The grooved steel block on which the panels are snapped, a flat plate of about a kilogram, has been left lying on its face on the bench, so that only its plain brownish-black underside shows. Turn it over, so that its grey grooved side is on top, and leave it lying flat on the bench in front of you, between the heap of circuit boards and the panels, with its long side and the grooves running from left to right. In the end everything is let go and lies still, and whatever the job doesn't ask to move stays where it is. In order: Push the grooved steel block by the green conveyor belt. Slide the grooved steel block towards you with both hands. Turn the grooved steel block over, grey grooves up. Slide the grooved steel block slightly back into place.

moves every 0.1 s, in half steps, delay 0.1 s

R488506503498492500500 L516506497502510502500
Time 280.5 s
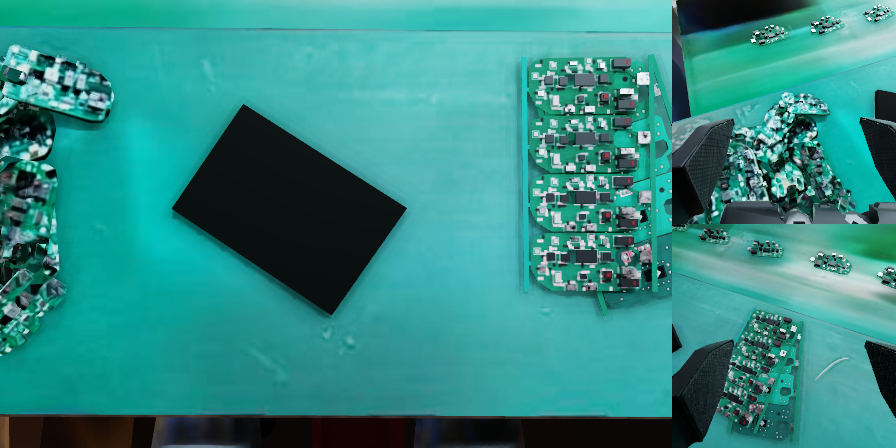C586 R577631274464559572592509538083e582626213 L442631274531560573593495464082e439627210

R474514504496484498500 L530514492502518504500
R454522507494474498500 L555520489504532508500
R440526509494468498500 L573522486507542510500
R454518509496476500500 L557514489506532506500e506502474
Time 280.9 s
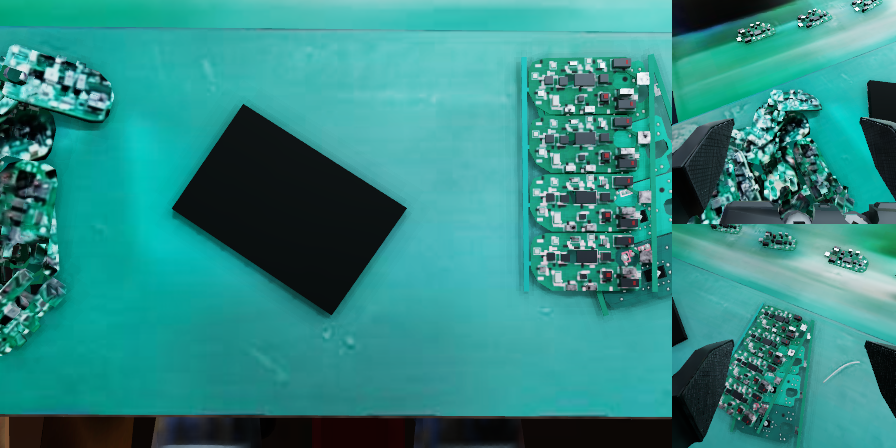C586 R573633274459562567588509546083e582626213 L447634272537561570589498455082e440629208

R450520509496476500500e506492504 L559514489506532506500e504498472
R444522509496472498500e508488508 L569516488506536506500
R448518505496474500500 L562512490508530506500
R446518507496474500500 L563516488506532506500
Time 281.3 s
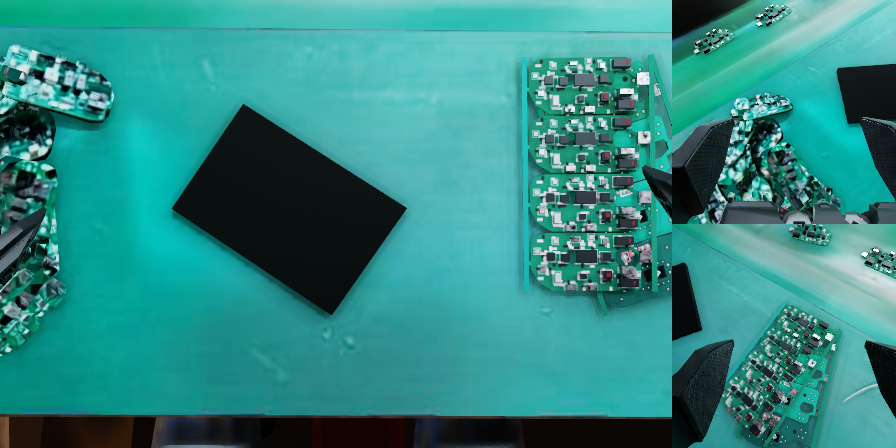C586 R564637276450564558580510559083e582626215 L457637270548561564579502439082e442629204

R440520509494472500500 L571520486506536508500
R452516509496476500500 L559516489506530506500
R450520507494474498500 L561516486506532506500
R444522507494470498500 L569520486506536508500e496494494
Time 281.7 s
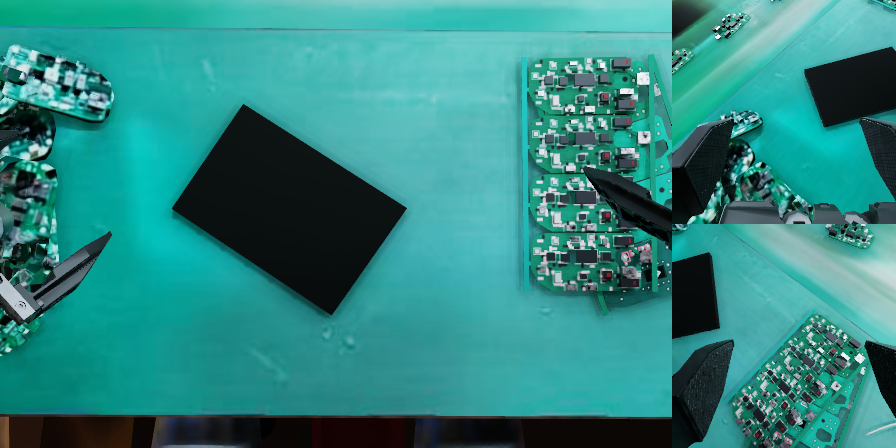C586 R556641277442566548571512569083e582626219 L468641268557561556566506425082e443630202

R456516507496478498500 L555516487506528506500e494492494
R458520504494476498500 L557518487506532504500
R452522507494472498500 L563518484506538504500
R445524511494464498500 L569524484506544508500
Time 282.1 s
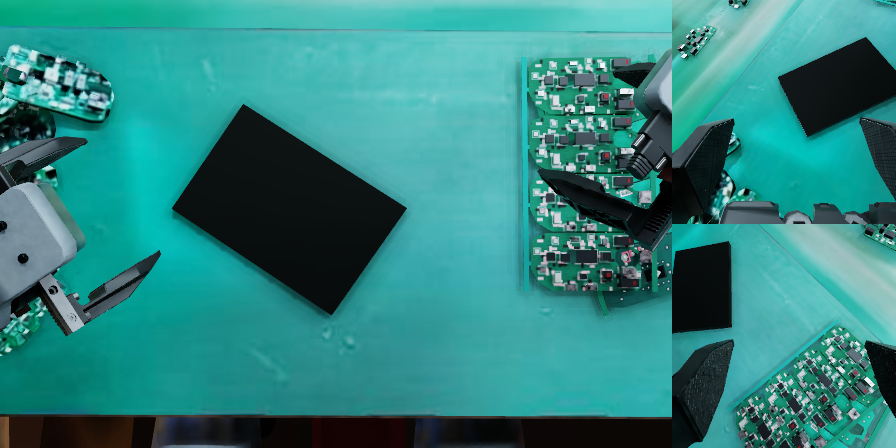C586 R548645278437568536560514578083e581626224 L477644265564562546551511415082e442630202

R446528507492464498500 L565526486509544510500
R454528507492462498500 L557528487506546508500
R464528506494466498500e496482538 L547526487506544508500
R476518503496476498500e502482526 L531518490504530506500
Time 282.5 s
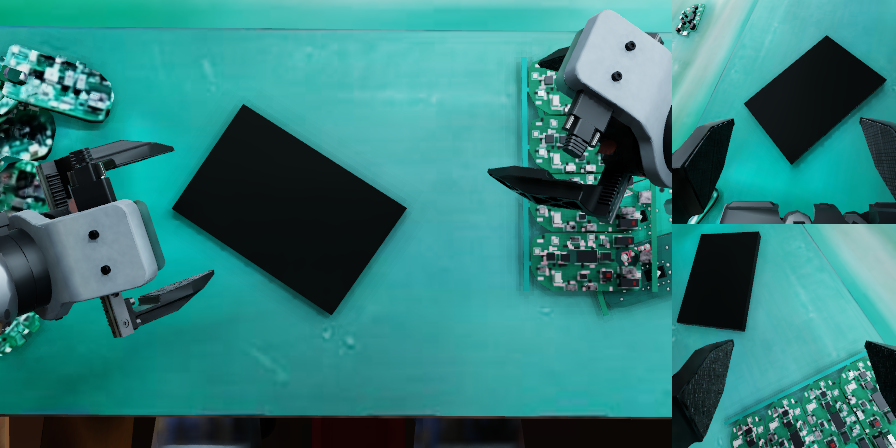C586 R539650280432571518542518589083e580624231 L487649263570564531526517405082e441629207

R478514501496476500500 L527516490504530504500
R476510503496474502500 L524514493504530504500
R480508505498476502500 L522514495504530504500
R486510505498478500500 L518512493504528506500
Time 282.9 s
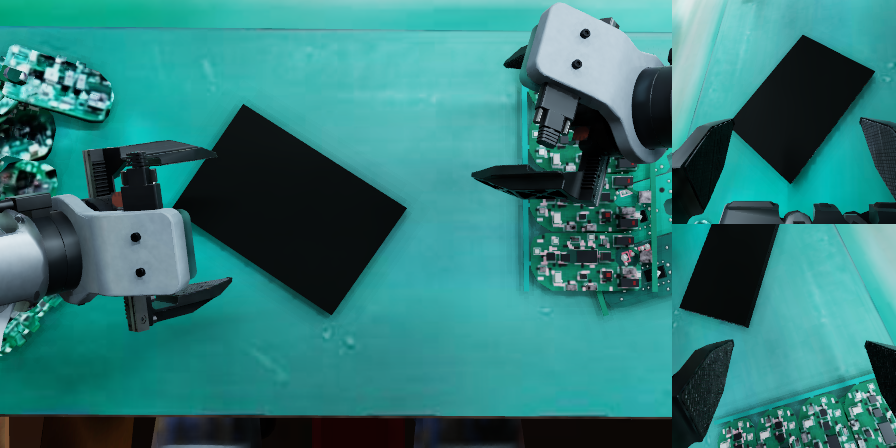C586 R536653280430572505529522593083e579622236 L491652262573566520508520402082e441629211

R490508507498480500500 L514510495504528506500
R492506508498480500500e496480528 L510510495504526504500
R494504506500482500500e499478524 L508508496502522502500
R490502503498478502500 L508508496502526504500
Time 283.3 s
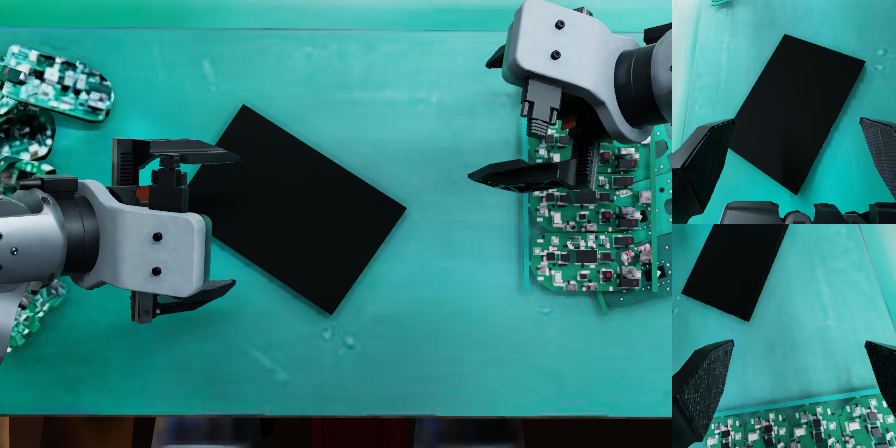C586 R535656280432573495518524595083e577621240 L493655262573568510493522403082e440629216

R488502503496476502500 L506506498504532506500e492486535
R492502504496476502500 L506506498504530504500e490482535
R496500506500486500500 L504502496502518502500
R498496506502494500500e501486510 L508496496502508496500
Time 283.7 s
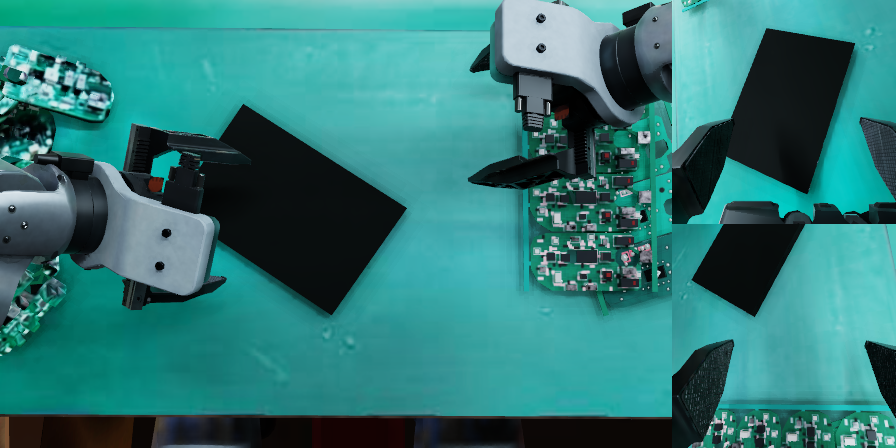C586 R534658280432572484506528596083e576619244 L493657261570571500477523406082e439627220

R496490506e504486506 L506492500
R492486506 L506492502
R490486507504498506500 L504494502
R493486510504500506500 L504494502
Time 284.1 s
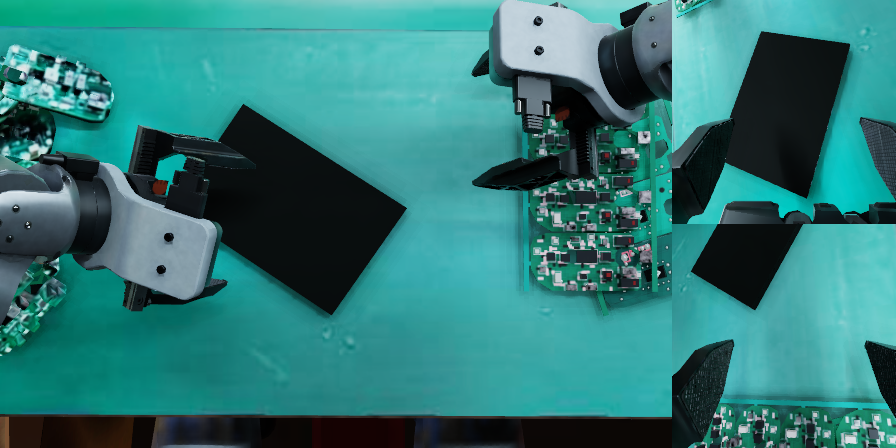C586 R535659279434573482505528596083e576618244 L493657261570571499475524406082e439627221

R493486510504500504500 L504492502
R494486508 L506492502
R492486508 L506492502
R492486508504498504500 L506492502
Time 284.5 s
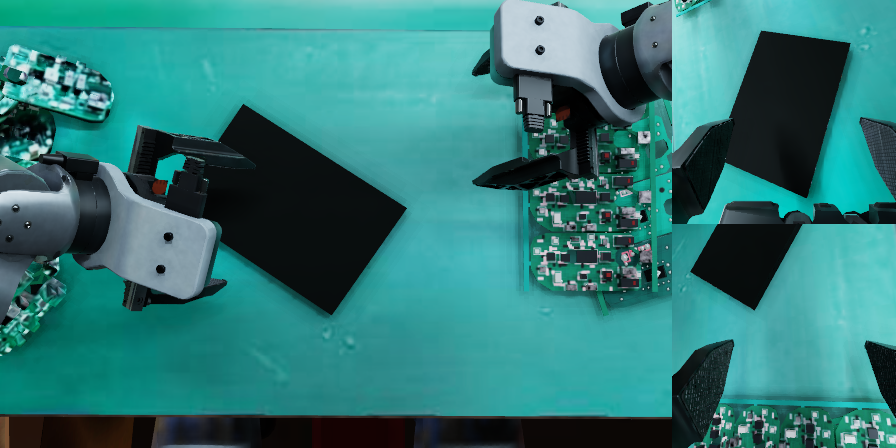C586 R535659279434573482505528596083e576618244 L493657261570571499475524406082e439627221

R492486508504498504500 L506492502
R492486508504498504500 L506492502
R492484508504500504500 L506492502
R492484508504500504500 L504492502
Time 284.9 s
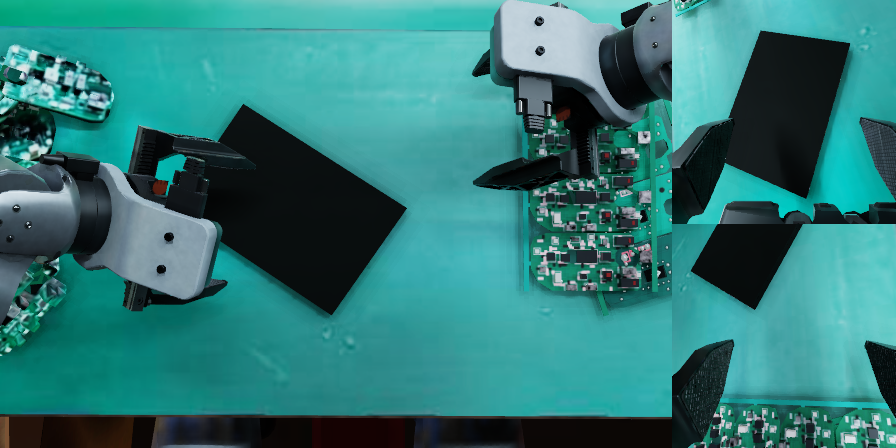C586 R535659279434573482505528596083e576618244 L493658261570571499475523406082e439627221

R492484508504500504500 L524498493
R493486510504500504500 L541508482
R493486510504500504500 L558518471
R494488508 L566524464
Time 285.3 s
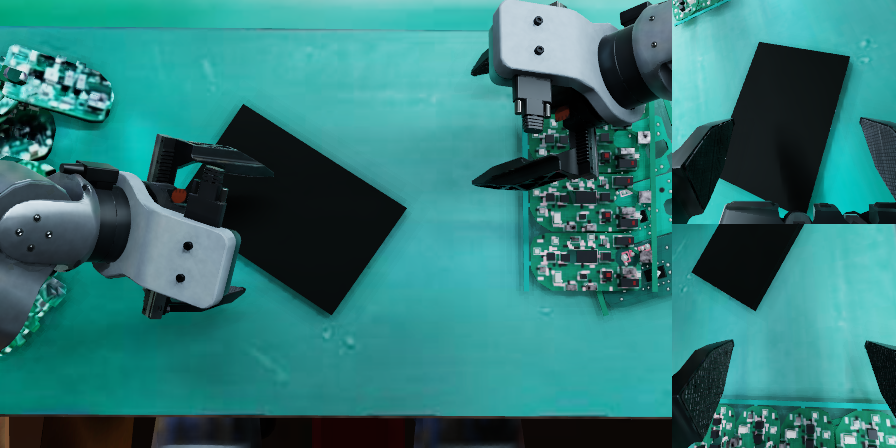C586 R535659279434573482505528596083e576617245 L497658259571570499475524406082e440629220

R494488508e504482506 L556520469
R494488508e506480508 L541528480
R494490504 L527538488
R492494502 L520534499
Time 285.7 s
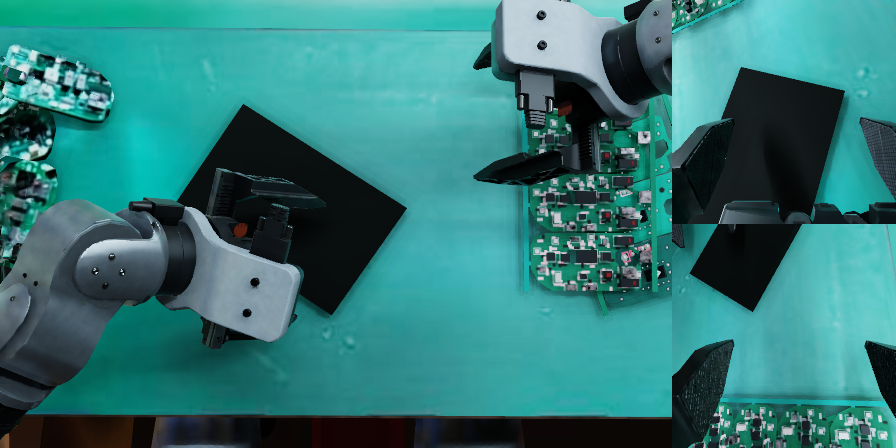C586 R535658280434573483505527596083e577615245 L506663255571570500475524406082e444632219

R494492506 L514524503
R496492506 L517506513
R496492506 L521492521
R494490506e502484506 L528488526500496498500
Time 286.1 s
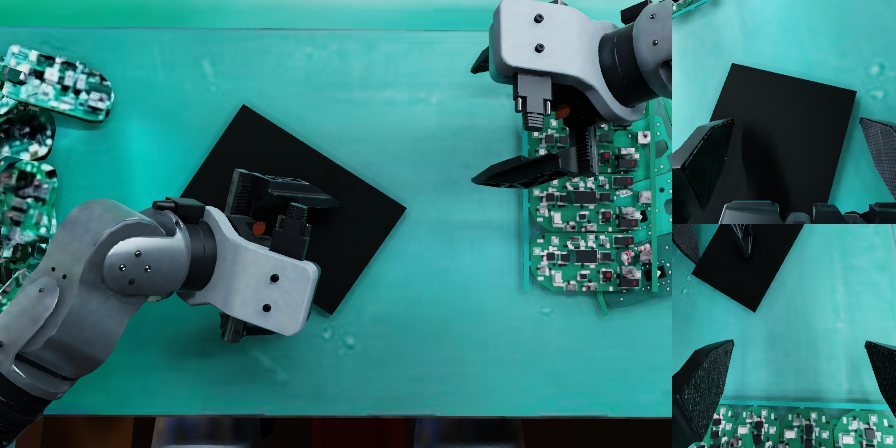C586 R535658280433573483505527596083e577615245 L508667256571570500475524406082e446634220

R494490506e504482506 L530490526498492498500
R494492504 L536490538504482496500
R494494502 L541488548508478496500
R496492506 L537488554508476496500
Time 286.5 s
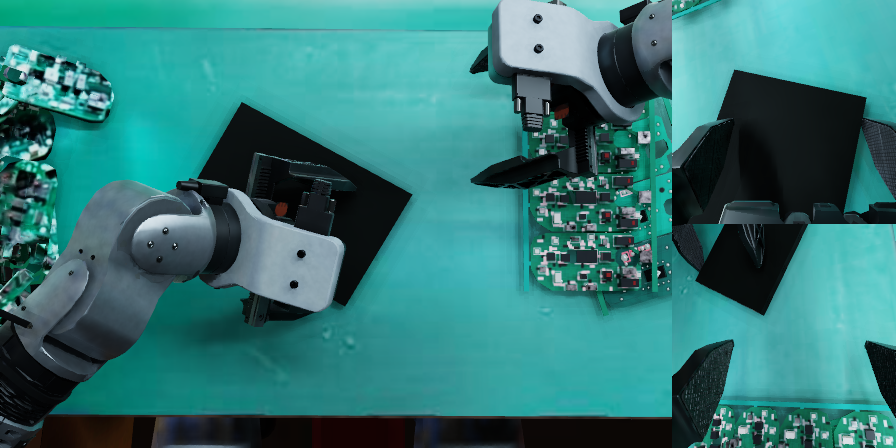C586 R534658280434573483505527596083e578613246 L512668259570572500479520404082e450636224

R496492506 L533488556508476496500
R496492508 L529490558508476498500
R496490508 L528488560510476497500
R496492506 L522488565512476499500
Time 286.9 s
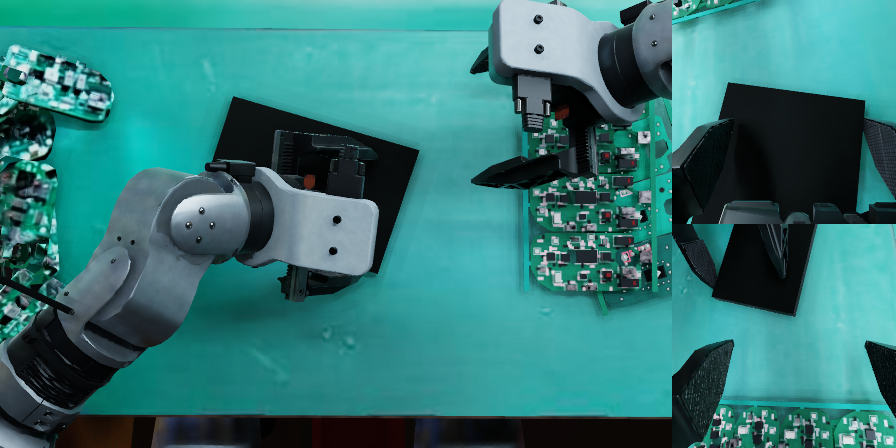C586 R535658280434573483505527596083e578613246 L518668265570571507491519402083e455638227

R494490506 L518488567512476499500
R494490506e502484506 L512484541512482499500
R494490506e502484506 L507478516510488499500
R480494505 L502462502498494500500
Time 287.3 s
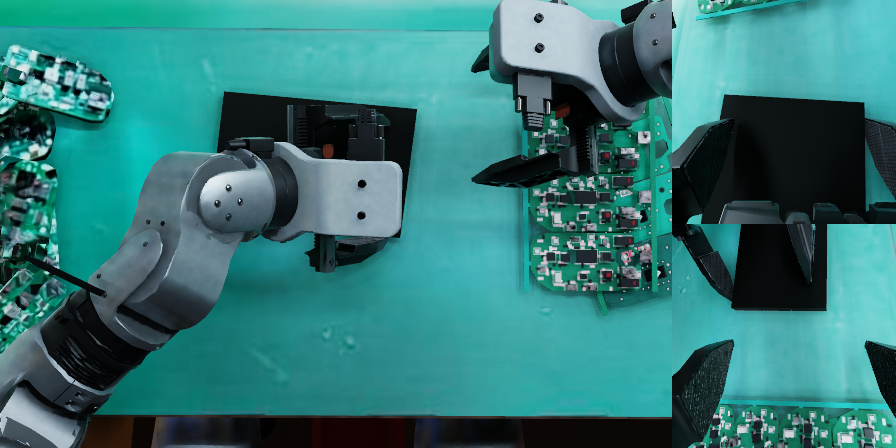C586 R535658280434573483505527596083e578613246 L520668271568571515501520402083e460639230

R468498504502504504500 L498450500484498499500
R456498507504506504500 L481450509468500498500
R448496505504508504500 L463460514458500498500
R450498505502508504500 L443474525458500498500
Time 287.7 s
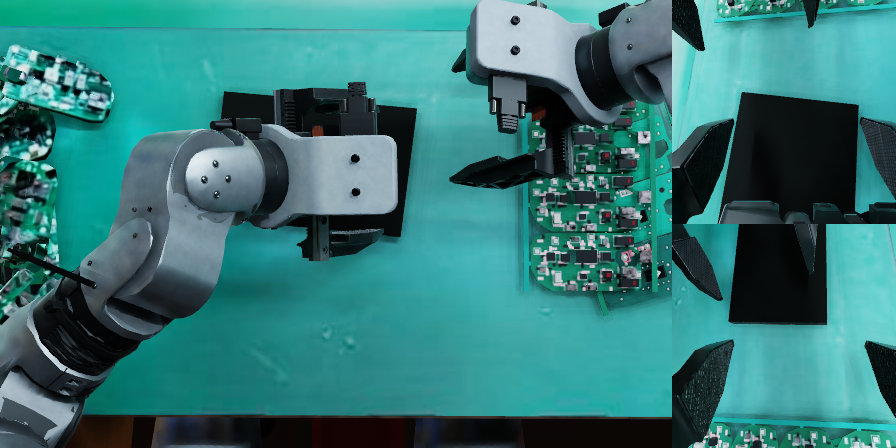C586 R530659280433573485507526596083e577613247 L518661273567574510503510401083e459637235

R456498505502506504500 L436484528460500498500
R464496506502506504500 L439488526468502496500
R470494506 L451490525476502495500e470460528
R476492505 L461492520484502495500e471462524
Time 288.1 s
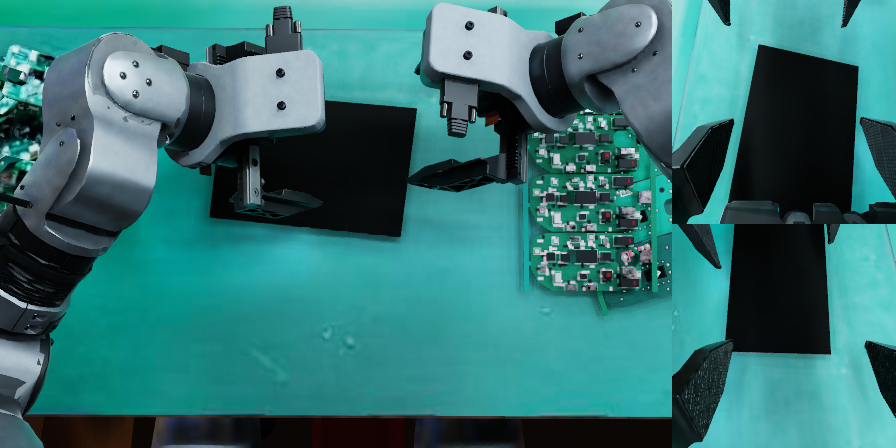C586 R523660280432572488510526596083e575615248 L506659277566575494505487401083e455632241

R480492507 L473494516488502495500
R484490507502502504500 L483496511490502495500
R484490507 L485492513494502496500
R486488507 L487492511496502498500e489474515
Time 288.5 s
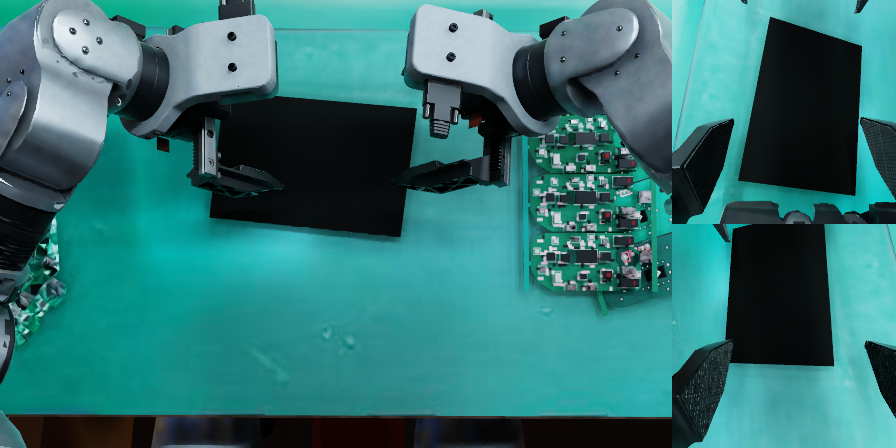C586 R521661280432572488511526596083e574615248 L500660280567573487506478403083e452627244

R486488507 L489490511e487472515
R486488507 L494492508498502496500
R486488507 L498492508
R488488507504502504500 L495490512498502496500
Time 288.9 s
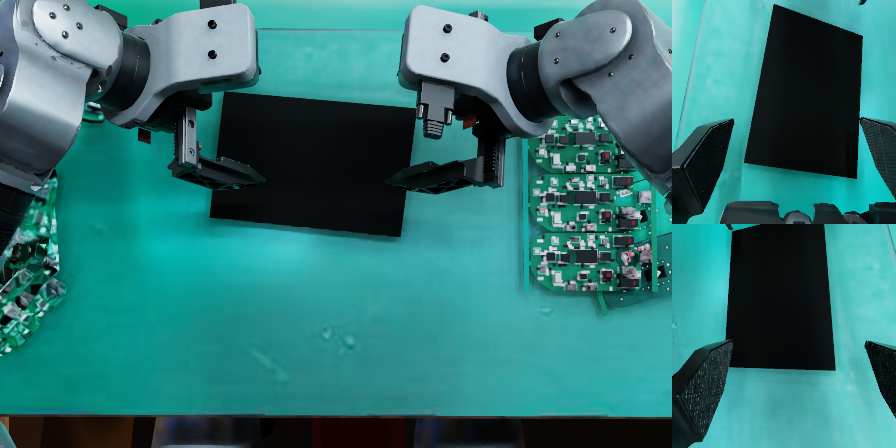C586 R520661279432572488512527596083e574616248 L497661281567573485506475403083e450624245

R488488507 L495488510
R488488507 L497488510e493476512
R492490506 L502488506e493480510
R492490506 L504488506
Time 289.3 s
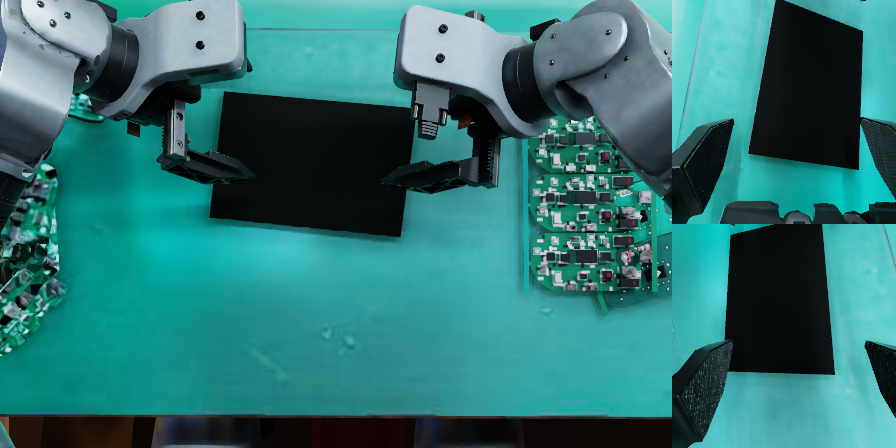C586 R520661280432572490513526596083e573616248 L495661281567573483505474404083e450622246

R492490506 L508490504
R492488506 L506488508
R492488506 L506488508
R492490506 L504488508
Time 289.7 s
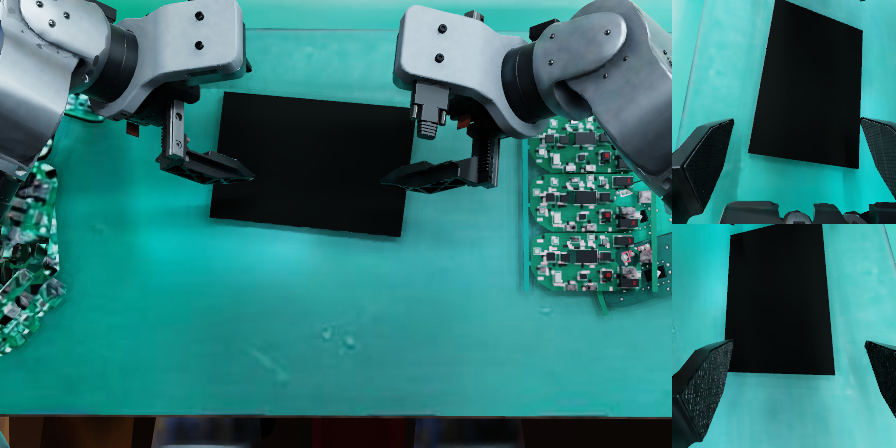C586 R520661280432572489513526596083e573616248 L495661281567573483505473404083e449621246

R492488506 L506488508
R492488506 L506488508
R494488506 L506488508
R494488506 L506488508
R492488506 L506486508
R494490506 L504488506
R494488506 L502492504
R494488506 L502494504
R494488506 L502494504
R492490506 L502494504
R494490506 L502494504
R494490506 L502494504
R494488506 L502494504
R494490506 L502494504
R494490506 L502496502
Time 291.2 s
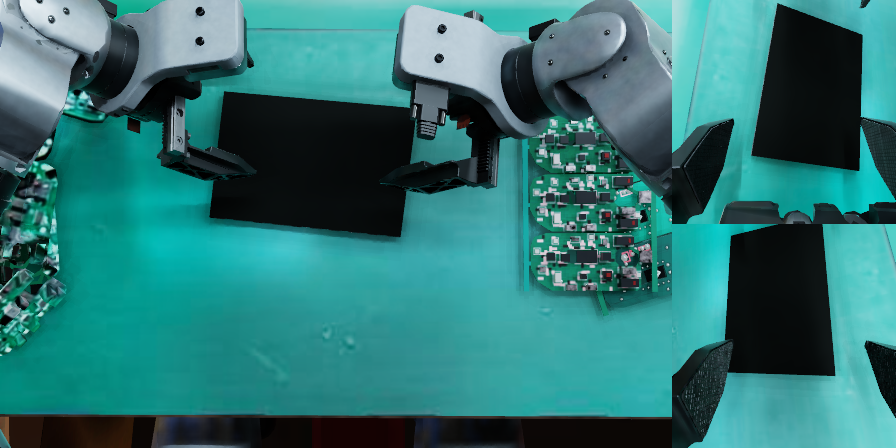C586 R519661280432572489513526596083e573616248 L495660282567572484504474403083e449621247

R494490506 L502496502
R494488506
R494490506
R494490504
R494492504
R494492504
R494492504
R494492504
R494492504
R494492504
R494492504
R496492504
R498494502
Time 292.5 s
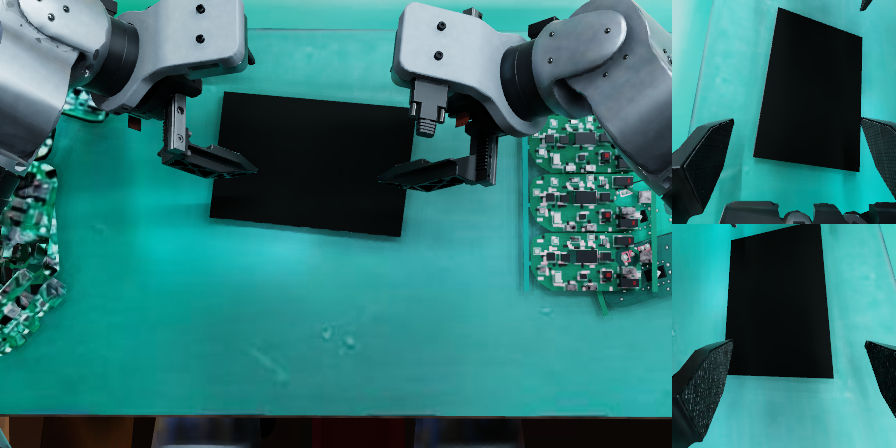C586 R519660280431572490513525596083e573616248 L496659282568572484504475403083e449621247

R498496502
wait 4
R500522498500502498500 L498522498498500502500
R502542494 L496544498
R502552492 L494554496
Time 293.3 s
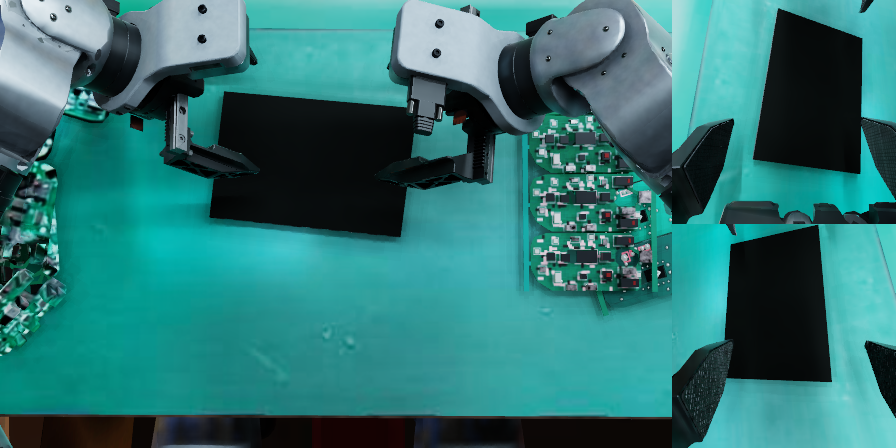C586 R518661280430571490513525596083e573616248 L496660282568571484504474403083e450621247

R506550494 L492552494
R503532490 L493532488
R505518486 L493520484
R503512478 L495512478
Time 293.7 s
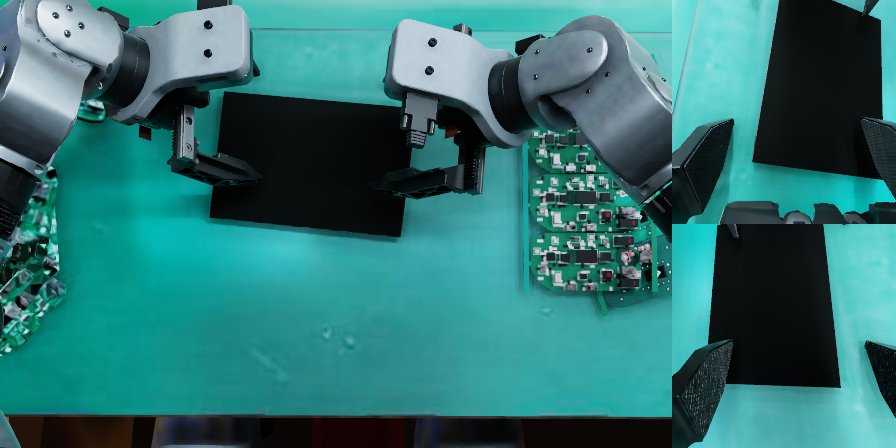C586 R518667279430571491513525596083e572619247 L496667281568572484504474404083e451623246

R500510474 L497510476e479494487
R498510468498496498500 L494508468e475492483
R498508466498494498500 L494508460498504502500
R500506460498488500500 L499508448496502500500
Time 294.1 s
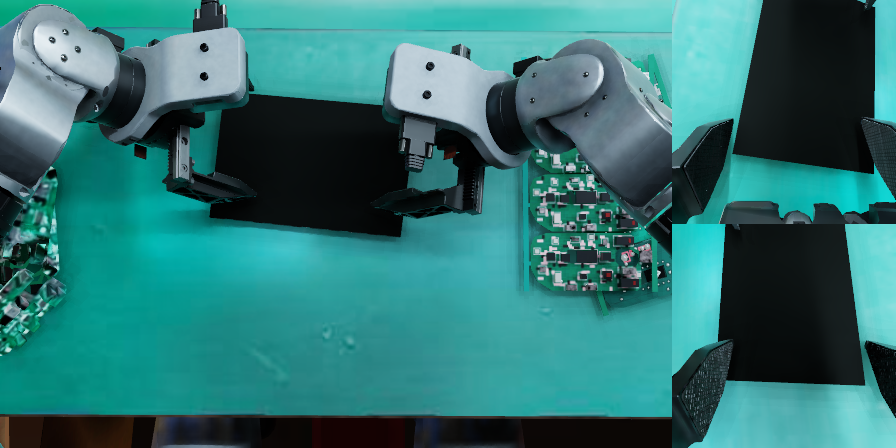C586 R518668276431572491513524596083e574620245 L495667278567573485505476403083e447623243

R501504452496482500500 L498506434494500500500
R503504444496478500500 L504504424492492498500
R503506442496476500500 L505502422492488498500
R504506438496478500500 L511502417490490499500
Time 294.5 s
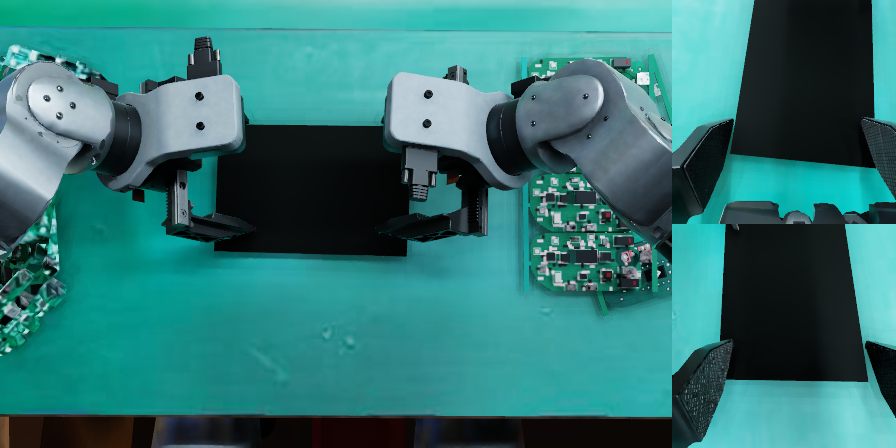C586 R519668271432572487506523597083e576619243 L494668271567574490509479403083e442623237

R506506434496482498500 L513502419490492499500
R510506427494488498500 L515502417490498497500
R512508423494492498500 L515500417492502496500
R511506421494496498500e525506452 L515500419492506498500
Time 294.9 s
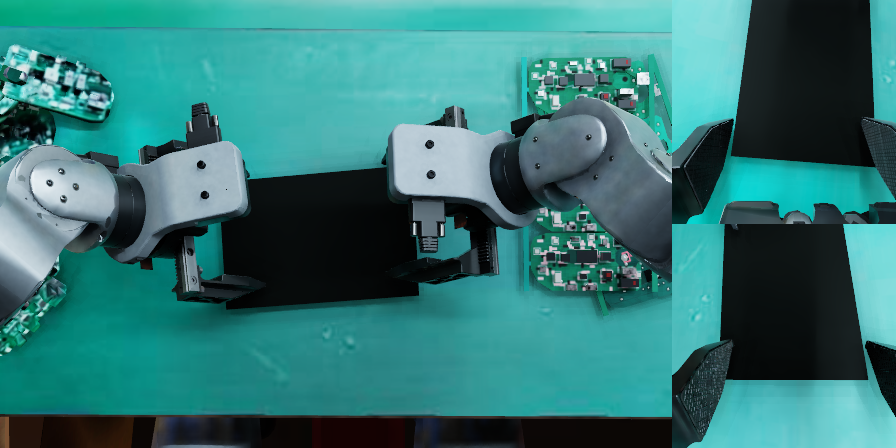C586 R520668262433572482498522598084e579619239 L496668260567574495516479404083e438623228

R509504421492500500500e525504448 L513502421490508499500
R509502421494502500500 L514500425492510498500
R509500421494504500500 L512502425492512498500
R505498420494506500500 L512502423492514498500
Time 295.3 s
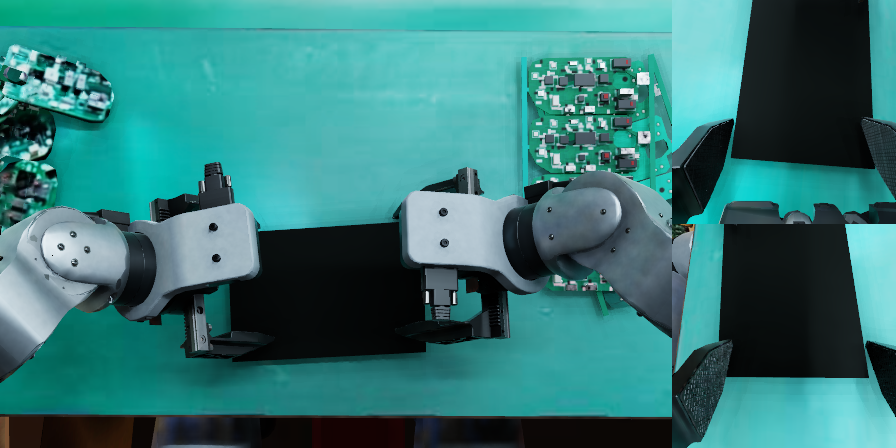C586 R522668252433572484501522598084e584618232 L498667251567574493513479403083e436622223

R503500422492506500500 L510504425490514499500e496502470
R500500438492502500500 L506504440490512499500e499504476
R499500446492500502500 L505504446492510498500
R499500446492498502500 L503504446490508499500
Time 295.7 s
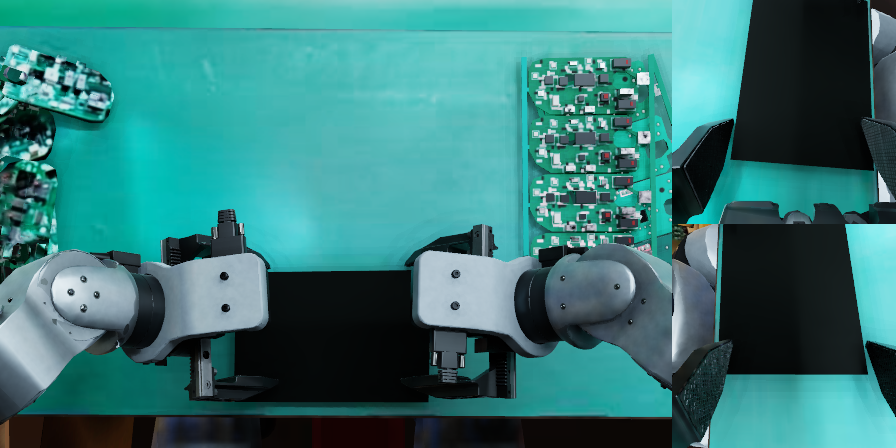C586 R523668243433573488506521597084e587616225 L499667243567574490508479403083e435622219

R499500444490498503500 L505504442490506499500
R499500448492496502500 L505502448490506499500
R497500456492496502500 L503502454490506501500
R498500460492496500500 L503502456490506501500
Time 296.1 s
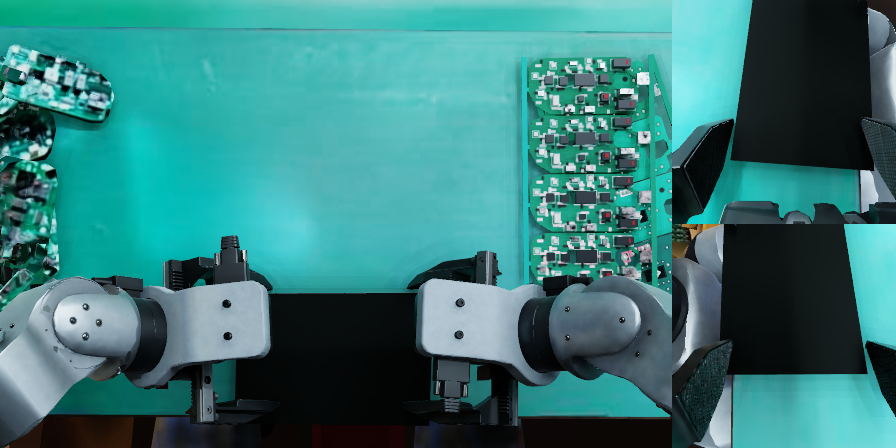C586 R524668239432573489507522597084e588614222 L499667239567574489507479402083e435621217

R498502460492496500500 L504504458490504499500
R500502458492496500500 L503504456488504499500
R500502458490496503500 L503502456488504499500
R499502456488494501500 L503502454488504499500
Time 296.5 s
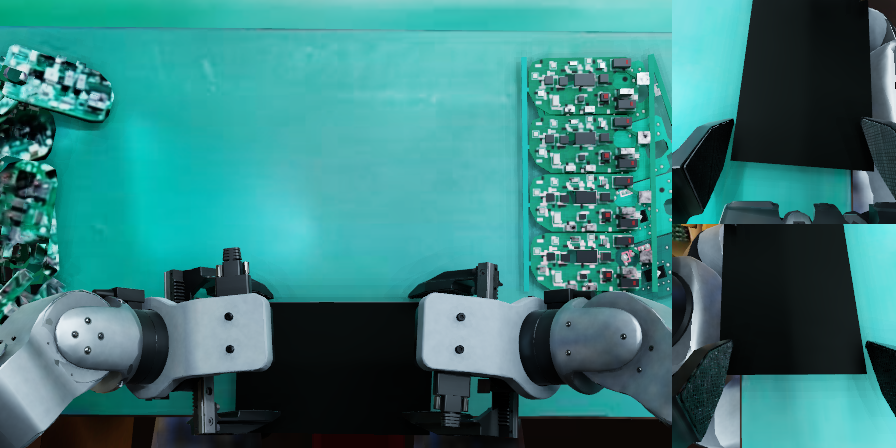C586 R524667237432573490507520598084e589614221 L500667238567574490507480402083e435621216

R499502456490496501500 L503502456488504499500
R500502460490496501500 L502502460488506499500
R498502464490496503500 L502502462488506499500
R498502468490494501500 L502504466488506499500
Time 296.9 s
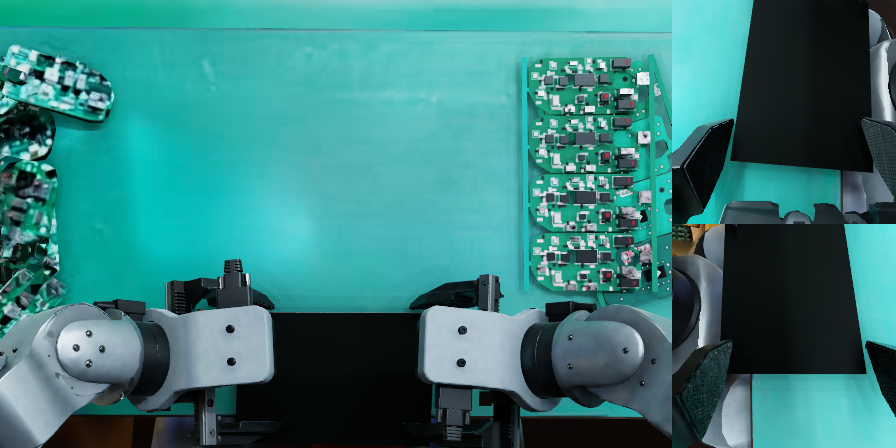C586 R524667236432573490507521598084e589613220 L500667236567574490507480402083e434621215

R498502468490496501500 L502504466488504499500
R498502468490496501500 L502504466488504499500
R498502468490496501500 L502504468488504499500
R498502468488496503500 L502502468488504499500
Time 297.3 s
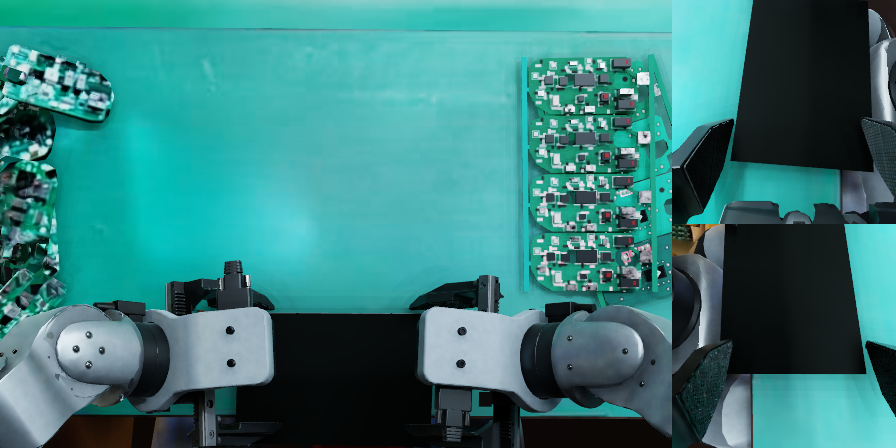C586 R524667236432573490507520598084e589613220 L500667236567574490507481402083e434620215

R498502468488496503500 L502502468488504499500
R498502468490496503500 L502504466488504499500
R498502468490496501500 L502504466488504499500
R498502470490496501500 L502504468488504499500
R498502468488496501500 L502502468488504499500
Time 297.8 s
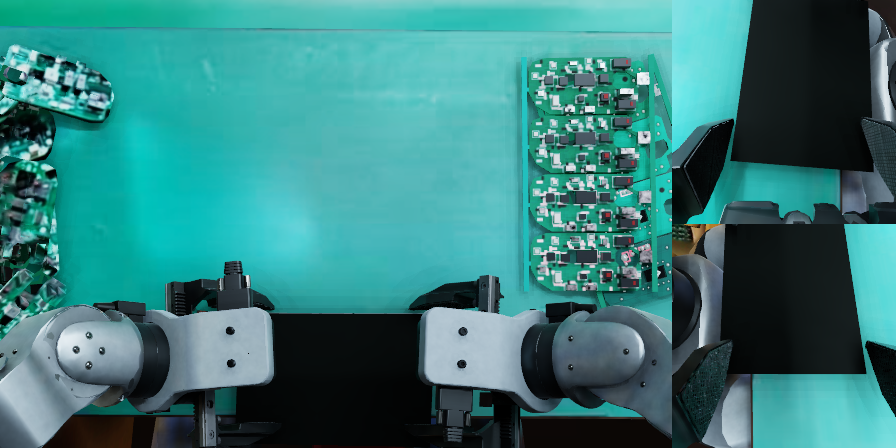C586 R524667236432573490507520598084e589613220 L500667236567574490507481402083e434620215

R498502470488496501500 L502502468488504499500
R498502462488496501500 L502504460488504499500
R497502456490496501500 L501504454488504499500
R498502460490496501500 L502502460488506499500
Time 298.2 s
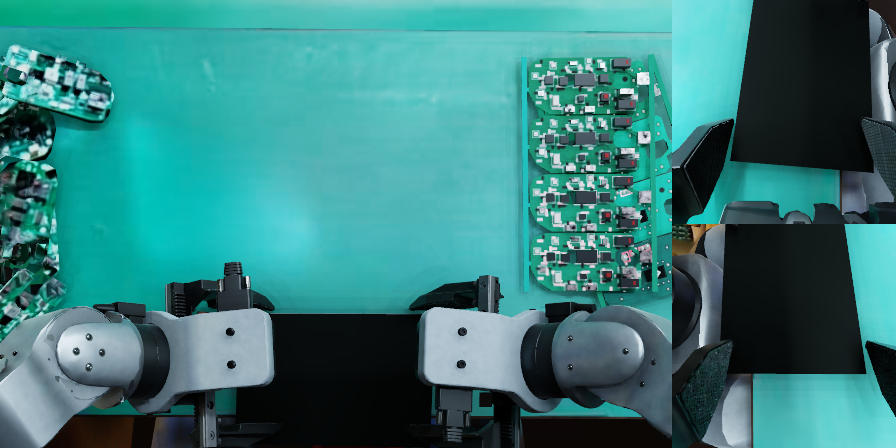C586 R524667235432573490507520598084e589613220 L500667236567574491507481402083e434620215

R498500470490496501500 L500500470488506499500
R498494494488496503500 L498496494486504499500
R497488516488496503500 L495490512486504499500
R499472514494498502500 L493476510492502496500
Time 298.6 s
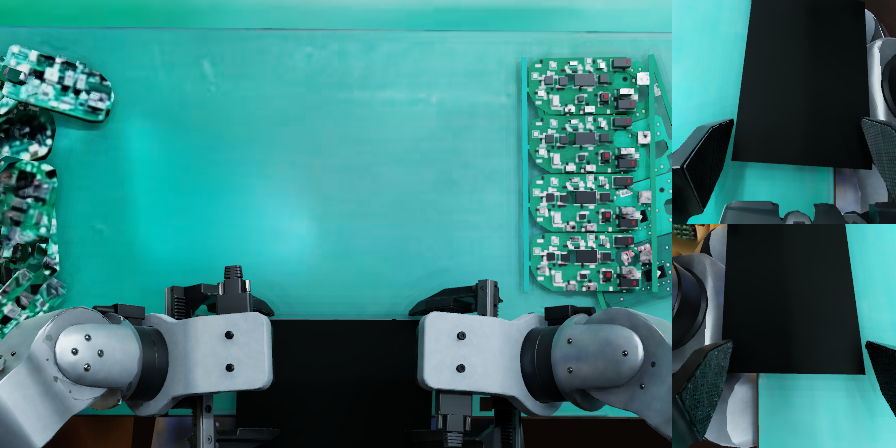C586 R524666235432572487505522597084e589612220 L500666235567573487505479402083e434620215

R506464500498500502500 L488466499498500498500
R519474475511496509495 L479476477511504489495
R524490469523492521495 L472492470523506483495
R528500468536488526494 L468502472535508476494
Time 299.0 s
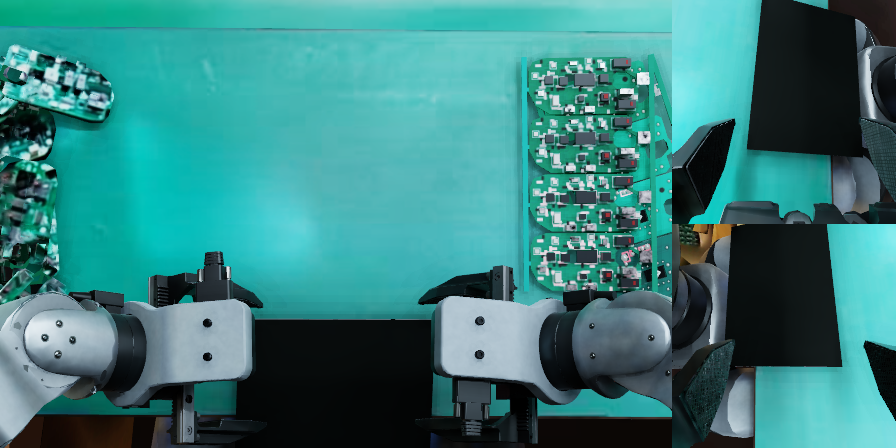C586 R526662236430571489505520598080e590608219 L497662235569571488504479402080e432616213

R533502474540488526500 L467502482543510475500
R532502472540486526495 L467502480543510475494
R534504468538486526500 L462504474541510478495
R520504467537486520495 L476506473541512482494
